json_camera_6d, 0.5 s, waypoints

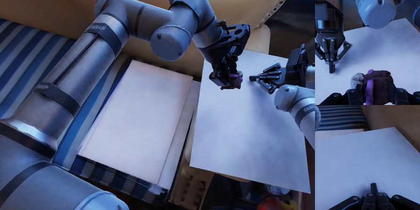R 361 -100 752, -67 -7 74, 49 -79 37, 0. L 236 -78 623, 58 59 56, -47 80 -37, 47. Camera 875, 1 -42 -91
{"right": {"position": [0.361, -0.100, 0.752], "rotation": [-0.557, -0.605, -0.568, 0.489, -0.792, 0.365], "gripper": 0.000}, "left": {"position": [0.236, -0.078, 0.623], "rotation": [0.667, 0.050, -0.743, -0.468, 0.804, -0.367], "gripper": 0.047}}

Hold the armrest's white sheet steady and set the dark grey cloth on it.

{"right": {"position": [0.362, -0.100, 0.751], "rotation": [-0.555, -0.613, -0.563, 0.498, -0.786, 0.365], "gripper": 0.000}, "left": {"position": [0.247, -0.071, 0.621], "rotation": [0.655, 0.051, -0.754, -0.483, 0.796, -0.365], "gripper": 0.006}}
